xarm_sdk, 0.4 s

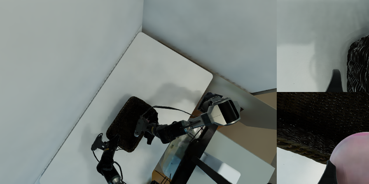R 265 0 157, 28 8 -96, 33 -94 2, 63. L 385 181 88, 18 -30 -94, -1 -95 30, 55. Camera 344 -33 1070, 7 -11 -99, -84 -55 0
right.set_servo_cartesian([264.6, -0.5, 156.5, 178.7, -16.9, 19.7])
right.set_gripper_position(535)
left.set_servo_cartesian([385.1, 181.2, 87.7, 162.1, -9.8, 2.5])
left.set_gripper_position(472)

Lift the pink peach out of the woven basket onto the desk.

right.set_servo_cartesian([171.5, -5.9, 112.1, 179.2, -17.0, 31.5])
right.set_gripper_position(475)
left.set_servo_cartesian([385.1, 181.5, 87.5, 162.1, -9.8, 2.5])
left.set_gripper_position(477)
